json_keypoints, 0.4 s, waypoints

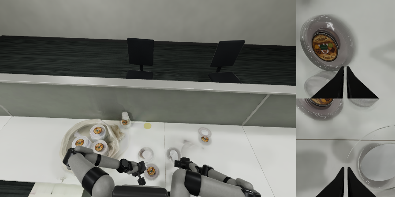R 298 -227 91, 27 60 -75, 95 -7 29, 4. L 252 20 63, 13 -34 -93, -35 86 -37, 4. Camera -101 -22 1197, 69 3 -72, 6 -100 2
{"right": {"points": [264.8, -298.3, 181.1, 286.0, -225.9, 87.0, 309.3, -227.6, 94.1]}, "left": {"points": [236.0, 61.0, 174.9, 247.8, 30.4, 58.9, 256.4, 9.6, 67.7]}}

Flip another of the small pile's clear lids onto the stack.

{"right": {"points": [235.0, -319.6, 167.0, 267.9, -229.8, 93.8, 286.3, -232.9, 101.1]}, "left": {"points": [220.6, 89.6, 196.3, 245.4, 28.4, 93.1, 259.0, -4.3, 127.6]}}
